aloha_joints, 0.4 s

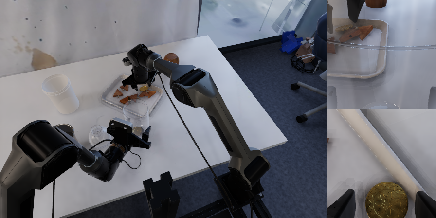R joints 15 143 -122 -7 62 19, 512 -116 29, 23 -5 -97, 8 -99 7, 52. L joints -59 123 -38 -15 -63 0, 300 -44 53, 71 -61 -34, -65 -76 0, 82. Camera -119 -6 718, 56 -19 -81, -31 -95 0
[-1.032, 2.146, -0.664, -0.269, -1.097, -0.002, 0.82, 0.259, 2.489, -2.124, -0.123, 1.083, 0.333, 0.52]

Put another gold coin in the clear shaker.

[-1.032, 2.146, -0.664, -0.269, -1.097, -0.002, 0.72, 0.267, 2.499, -2.109, -0.141, 1.080, 0.346, 0.28]
